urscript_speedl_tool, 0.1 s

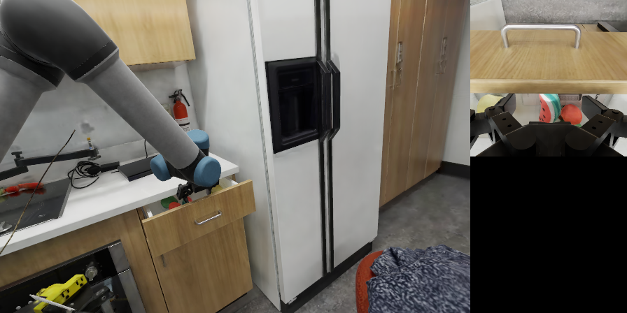R -205 420 806, -22 90 36, -86 0 -52, 85. Camera 378, -4 32 95, 99 13 0

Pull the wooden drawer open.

speedl(in_tool([0.169, 0.001, -0.082, 0.00, 0.00, 0.00]), a=5)
rq_move(0)
